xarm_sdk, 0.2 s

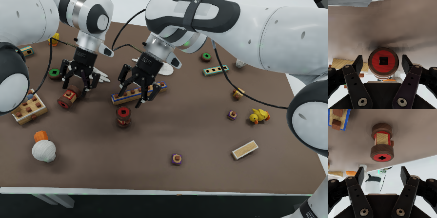R 404 22 118, -58 41 -70, -59 -81 1, 67. L 486 228 23, -65 28 -70, -38 -92 -2, 74. Camera 8 11 714, 52 -15 -84, -2 -99 16
right.set_servo_cartesian([403.6, 21.9, 117.6, 179.2, 45.5, -36.4])
right.set_gripper_position(654)
left.set_servo_cartesian([486.2, 227.8, 23.4, -178.3, 45.2, -21.1])
left.set_gripper_position(714)

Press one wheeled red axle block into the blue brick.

right.set_servo_cartesian([403.4, 21.8, 117.4, 179.1, 45.5, -36.5])
right.set_gripper_position(657)
left.set_servo_cartesian([483.0, 227.8, 25.5, -177.8, 45.1, -21.0])
